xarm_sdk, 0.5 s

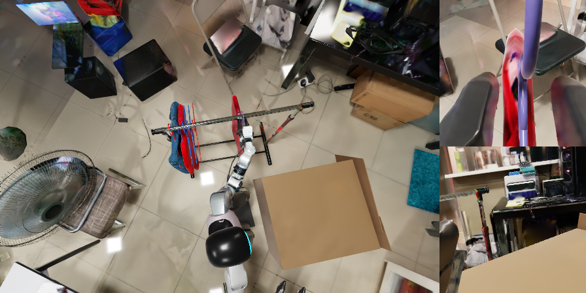R 225 -274 228, 59 76 26, 81 -58 -14, 75. L 212 503 139, 7 97 -22, 100 -7 -2, 28. Camera 18 209 1222, 4 18 -98, 97 -23 0
right.set_servo_cartesian([225.1, -274.2, 228.5, -28.4, -72.9, -98.2])
right.set_gripper_position(850)
left.set_servo_cartesian([212.0, 503.3, 139.4, -175.0, -77.3, 81.0])
left.set_gripper_position(322)

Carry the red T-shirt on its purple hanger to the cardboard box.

right.set_servo_cartesian([225.2, -274.0, 228.3, -28.3, -72.7, -98.3])
left.set_servo_cartesian([210.5, 517.9, 134.6, -176.7, -77.0, 83.0])
left.set_gripper_position(0)
